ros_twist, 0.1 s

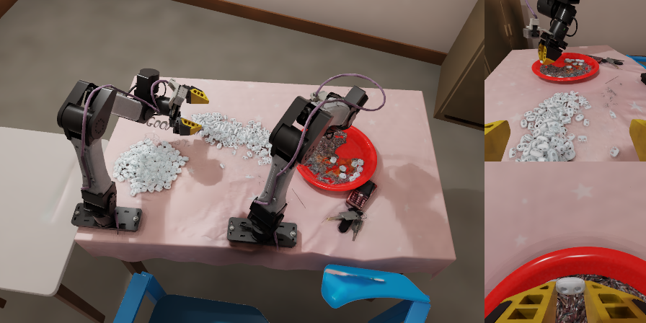R 364 -379 67, 50 25 -83, 47 -88 1, 20. L 307 -16 150, -8 -99 -9, -100 8 1, 94. Camera -462 -222 1162, 52 6 -85, 10 -99 0

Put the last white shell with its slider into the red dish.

right_twist: {linear: {x: -0.014, y: 0.004, z: -0.013}, angular: {x: 0.00, y: 0.00, z: 0.00}}
right_gripper: {position: 0.013}
left_twist: {linear: {x: 0.002, y: -0.002, z: -0.007}, angular: {x: 0.00, y: 0.00, z: 0.00}}
left_gripper: {position: 0.094}
